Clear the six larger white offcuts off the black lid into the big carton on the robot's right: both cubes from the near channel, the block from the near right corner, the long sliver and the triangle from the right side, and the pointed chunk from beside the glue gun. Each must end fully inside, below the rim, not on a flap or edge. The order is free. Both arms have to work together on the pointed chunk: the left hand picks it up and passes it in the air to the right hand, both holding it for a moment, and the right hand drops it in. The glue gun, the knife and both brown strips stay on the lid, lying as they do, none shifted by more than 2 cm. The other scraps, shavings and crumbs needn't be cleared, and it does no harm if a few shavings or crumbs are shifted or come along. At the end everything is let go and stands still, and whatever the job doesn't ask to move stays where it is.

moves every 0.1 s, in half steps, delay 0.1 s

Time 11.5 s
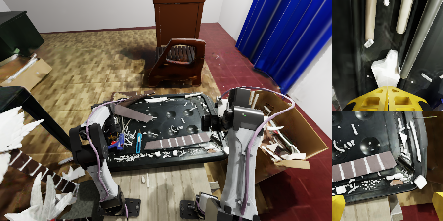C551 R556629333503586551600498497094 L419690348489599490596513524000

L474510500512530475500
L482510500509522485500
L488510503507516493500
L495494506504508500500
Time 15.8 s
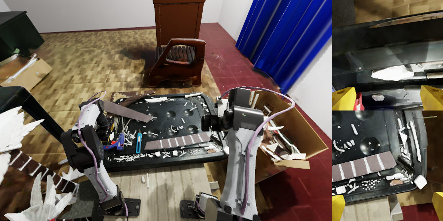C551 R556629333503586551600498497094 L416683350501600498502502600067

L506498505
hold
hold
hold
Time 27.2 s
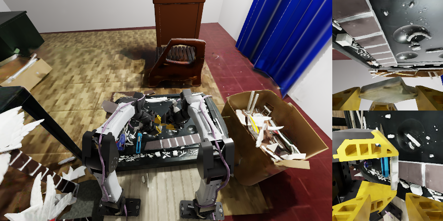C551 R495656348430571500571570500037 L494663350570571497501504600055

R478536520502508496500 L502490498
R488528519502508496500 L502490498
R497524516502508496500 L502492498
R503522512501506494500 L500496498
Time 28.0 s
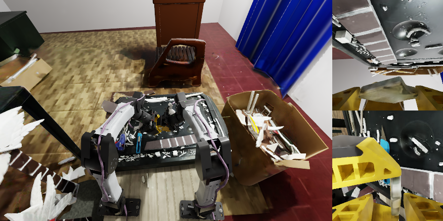C551 R490660349429570502570571500030 L494662350571570498501502600055

R507514507499504494493
R507516507499504494493
R505514507499504494493
R505514507498504496493
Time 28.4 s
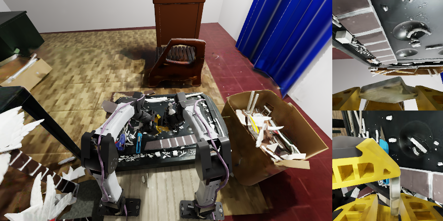C551 R491661349429571502571571500021 L494662350571570498501502600055

R503512506498504496493
R501510506500504498493
R501510506500504500494
R499508506500502500495
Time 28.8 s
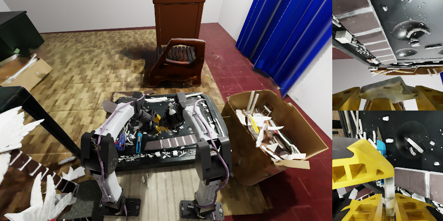C551 R491661349431572502572569499011 L494662350571570498501502600055

R499506506500502500495
R497504506500502502495
R497504506500502502495
R497504506500502502495
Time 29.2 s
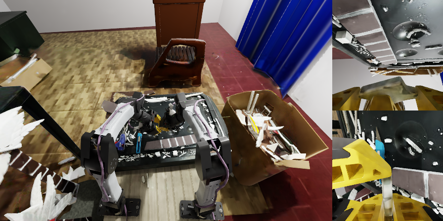C551 R491662349431573502573569499008 L494662350571570498501502600055

R497504506498502502506
R497506506496502502500
R497506506
R497506506
R497504506
R497506506
R497504506
R497506506
R497504506
R497504506
R497506506
R497504506
R497504506
R497504506
R497504506
R497506506 L502500500500500500526
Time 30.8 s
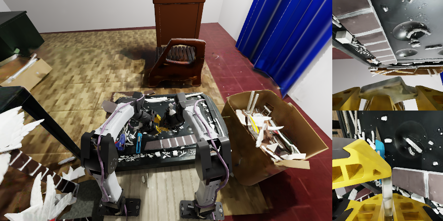C551 R491662349431573502573569499008 L494662350571570498501502600055

R497504506 L502500500500500500526
R500506504 L500500500500500500515
R502510504
R504512504 L496500504
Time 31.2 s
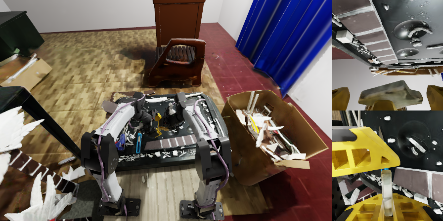C551 R491661349430571502571570498008 L494662349571570497501502600079

R504512504 L496500504
R522502504 L482486504
R540492504 L465472505
R574488505 L441450507514506505500
R608490502 L417436506525512508500
R639502499497502492500 L406444499545524518500
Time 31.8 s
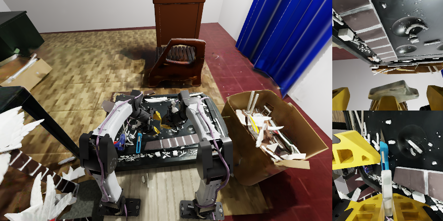C551 R496657351429570504570571499008 L490657350571570499503498600079

R654510490497504486500 L404458491558536529500
R660518487498512478500 L405460483569546538500
R662522485501518470500 L405452483578550545500
R664526487503522462500 L401448483582554550500
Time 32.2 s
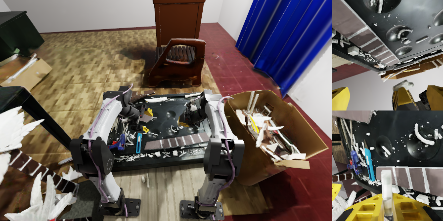C551 R521656353433573512573568493008 L478651350564576506520475595079

R668524487506524458500 L397450485579554553500
R670520486506526456500 L395456480573556561500
R672516486506526454500 L393462480568556565500
R672516490508528453500 L394462474564558570500
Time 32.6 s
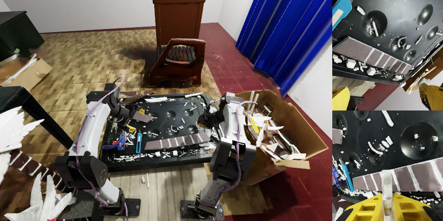C551 R546659353447581524580558481008 L465644347550584522550451571079

R673514494508528453500 L392460470559558574500
R677514498510528453500 L393460464553560579500
R681514501510530453500 L391460460549560583500
R683522503508530453500 L399464461539556582500
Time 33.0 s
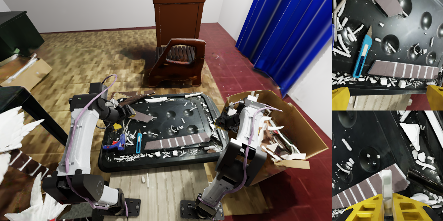C551 R575661353470588537584543467007 L450637342529588537584458534079

R682530505506532454500 L405464459533550577500
R684540507504532454500 L419468464524542568500
R686542507504534454500 L429472469518534562500
R688540507504534454500 L444480477514524549500
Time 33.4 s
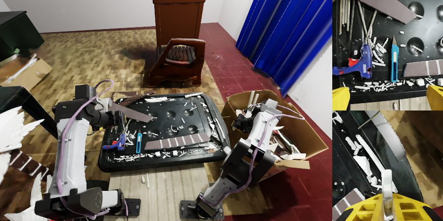C551 R597664353490589544584532456007 L441632336514589544597480510079

R690536507506536454500 L453484484510518539500
R692534508506538454500 L463488491508508527500
R694534506506540454500 L470488497506504519500
R696534506508542455500 L476490498507500513500
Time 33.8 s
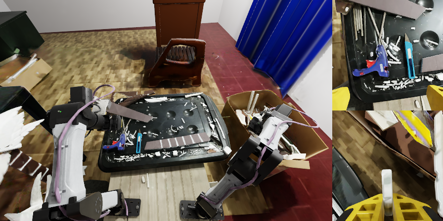C551 R622670354512587547580519444007 L437631334506589546600494499079

R696534504508542455500 L478488498507498511500
R687530501508542455500 L478488500507496509500
R679524498508540457500 L478488500507494509500
R659520497506538460500 L480488500507494509500
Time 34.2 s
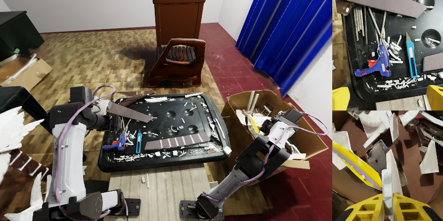C551 R647676355534581547572509431007 L437631334505589545600496497079

R645518493505534464500 L480488500507494509500
R618516489503530472500 L480488500507494509500
R596516485502526478500 L480488500507494509500
R568510482499520484525 L480488500507494507500
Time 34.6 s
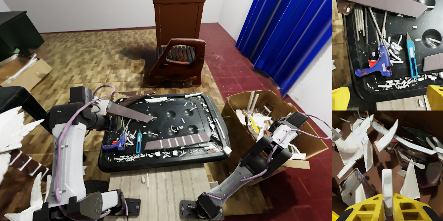C551 R665680357549574545564504424007 L437631334505589545600496498079

R548506484499516486525 L482488500507494507500
R534502483497514490515 L482488500507494507500
R530502485497512490500 L482488500507496507500
R528506484497512492500 L482488500507496507500
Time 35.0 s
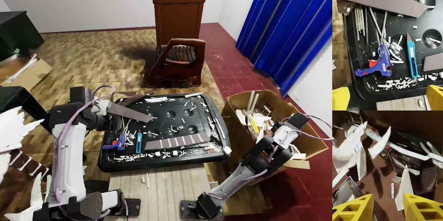C551 R668680357553572545562503422031 L437631333505589545600496498079

R528506484497510492500 L482488500507496507500
R523500486497510492500 L482488500507494507500
R521494488497510490500 L482488500507494507500
R521494488497510490500 L484488501505496507500
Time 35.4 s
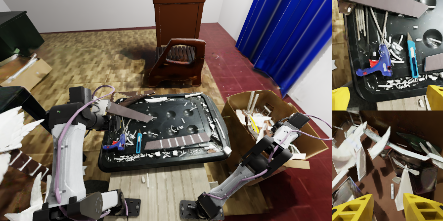C551 R668680357553572544562503422031 L436631333504589546600496498079

R521494488497510490500 L486490503505496507500
R521494486497510492500 L486490503505496507500
R521496486497510492500 L486490503505496507500
R519496488499508492500 L488490503505496507500
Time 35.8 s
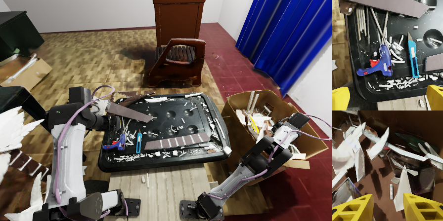C551 R669680356554572543561502421031 L436631333504589546600497498079

R517496492499508494500 L488490503505496507500
R515496491499506494500 L488490503506496505500
R515498491499506494500 L490490503506498505500
R513498491499506494500 L492490503506498505500
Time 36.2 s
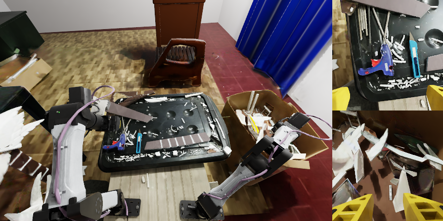C551 R669680356555571544561502421031 L435631333503589546600498499079

R515498491499506494500 L492490503506498505500
R513498491499506494500 L492490503506498503500
R513500489498506496500 L492490503506498503500
R513500489498506496500 L492490503506498503500
R513500489496506496500 L494490503506498503500
R513500489496506496500 L494490503506498503500
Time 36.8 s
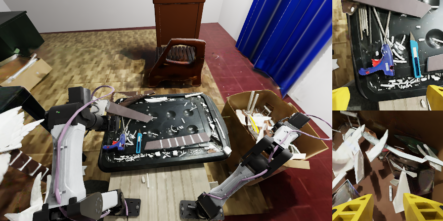C551 R669679356555571544561502421031 L435631333502589546600498499079

R513500489498506496500 L496490504506498503500
R513500489498506496500 L496490504506498503500
R513500489496506496500 L496490504506498503500
R511500489496506496500 L496492504506498503500
R513500489496506496500 L496492504506498503500
R513500489496506496500 L496494504
R513500489498506496500 L496496504
R513500489498506496500 L495498506
R513500489496506496500 L495498506
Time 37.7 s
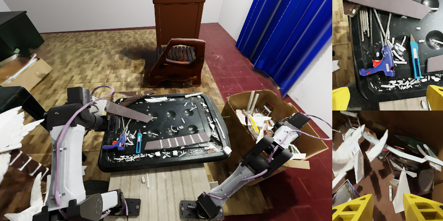C551 R669679356555571544561502421031 L435630333502588547600498499079

R513500489496506496500 L495498506
R513500489498506496500 L496498504
R513500489498506496500 L496498504
R513500489496506496500 L496498504
R513500489496506496500 L495498506
R513500489496506496500 L495498506
R513500489496506496500 L496498504
R513500489498506496500 L496498504
R511500491498506496500 L496498504
R509500493 L496498504
R509500495 L496498504
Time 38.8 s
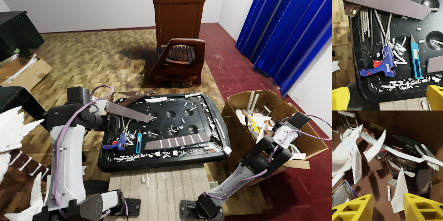C551 R670679356556571542560500420031 L435630333502588547600499499079

R507500495 L496498504
R507500495 L496498504
R506500497 L498498504
R506502497
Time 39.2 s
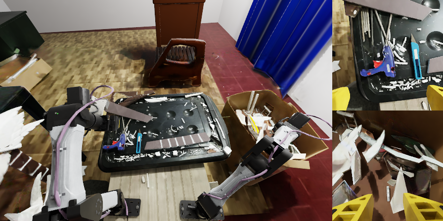C551 R670679356557571542560500420031 L434630333501588548600499500079

R506502497
R506502497
R487500491496502504500
R467498485493502509500
R432494474484500519506
R401488463480500526506
